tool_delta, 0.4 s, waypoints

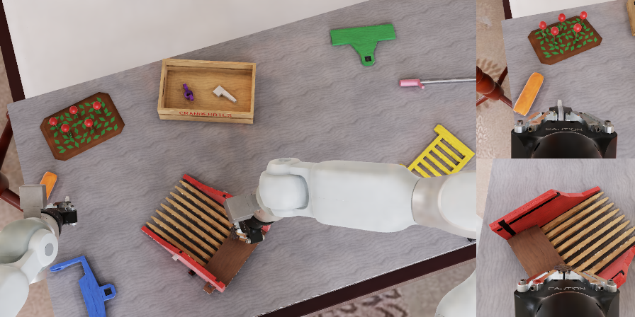R -13 1337 286, -33 94 -10, -31 -1 95, 0. L -369 1328 355, -2 87 49, 100 0 4, 8. Camera 1458, 0 95 33, 100 0 0

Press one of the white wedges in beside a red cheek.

R498499501500499500501 L507502492500501499492
